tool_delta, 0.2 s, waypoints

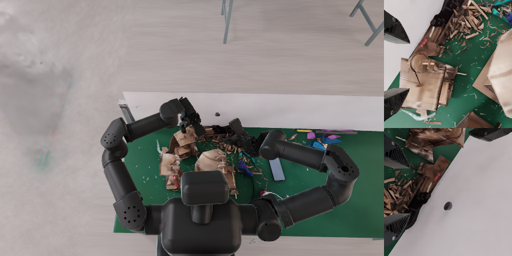R 210 1071 575, -27 72 64, 83 -17 53, 71. L -1 1072 603, 6 99 14, -84 13 -52, 72. Camera 1394, 0 87 49, 100 0 0

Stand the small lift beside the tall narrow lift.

R483549478499501501499 L503496505499500500499
